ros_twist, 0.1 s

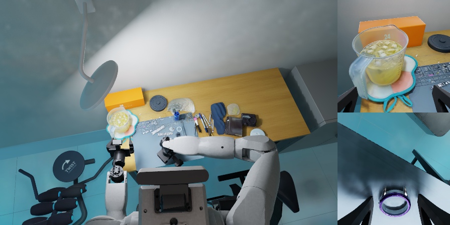R 384 -5 16, -2 0 -100, -63 78 1, 55. L 459 239 138, 95 -2 -32, -3 -100 -2, 89. Camera 45 14 1327, 43 -3 -90, -6 -100 0

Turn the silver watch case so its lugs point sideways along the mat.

right_twist: {linear: {x: -0.004, y: -0.002, z: -0.014}, angular: {x: 0.00, y: 0.00, z: 0.00}}
right_gripper: {position: 0.056}
left_twist: {linear: {x: 0.000, y: 0.000, z: 0.000}, angular: {x: 0.00, y: 0.00, z: 0.00}}
left_gripper: {position: 0.089}
